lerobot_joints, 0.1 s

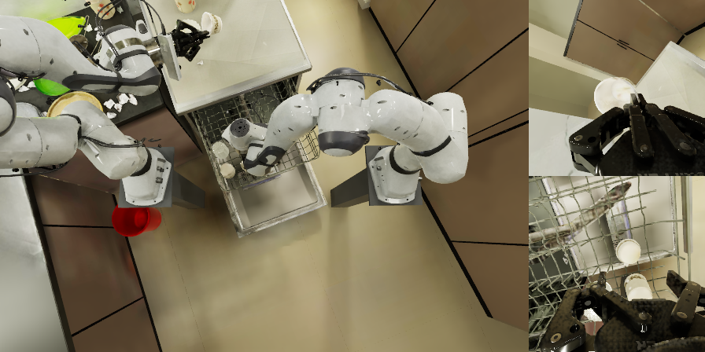R joints 84 57 -2 -106 10 163 -26, 87 103 -176, -3 -1 -100, -99 -13 3, 87. L joints -48 -27 27 -166 -130 143 41, 385 214 252, 52 -81 -28, -52 -3 -86, 6. Camera -254 28 1129, 18 -1 -98, -1 -100 0
{"right_j1.pos": 84.2, "right_j2.pos": 57.4, "right_j3.pos": -2.2, "right_j4.pos": -105.9, "right_j5.pos": 10.1, "right_j6.pos": 163.0, "right_j7.pos": -26.1, "right_grip.pos": 100, "left_j1.pos": -47.7, "left_j2.pos": -27.2, "left_j3.pos": 27.1, "left_j4.pos": -166.3, "left_j5.pos": -130.0, "left_j6.pos": 142.9, "left_j7.pos": 41.2, "left_grip.pos": 6}

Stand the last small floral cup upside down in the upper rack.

{"right_j1.pos": 72.7, "right_j2.pos": 49.1, "right_j3.pos": 5.1, "right_j4.pos": -112.5, "right_j5.pos": 13.5, "right_j6.pos": 161.1, "right_j7.pos": -33.7, "right_grip.pos": 100, "left_j1.pos": -47.7, "left_j2.pos": -27.2, "left_j3.pos": 27.1, "left_j4.pos": -166.3, "left_j5.pos": -130.0, "left_j6.pos": 142.9, "left_j7.pos": 41.2, "left_grip.pos": 0}
